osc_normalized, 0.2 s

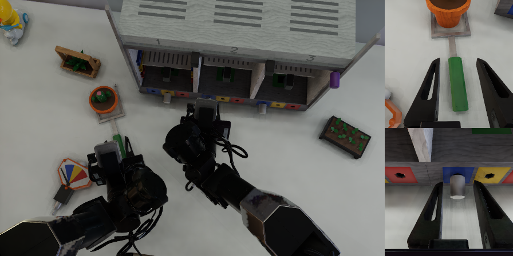R 421 52 27, 89 4 -45, 5 -100 1, 33. L 294 233 48, 82 35 -46, 40 -92 0, 41. Camera 147 42 855, 25 4 -97, 16 -99 0

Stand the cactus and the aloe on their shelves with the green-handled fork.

[-0.127, -0.043, 0.054, -0.001, 0.000, 0.000, 0.30, -0.031, 0.028, -0.034, -0.009, -0.011, 0.102, 0.14]
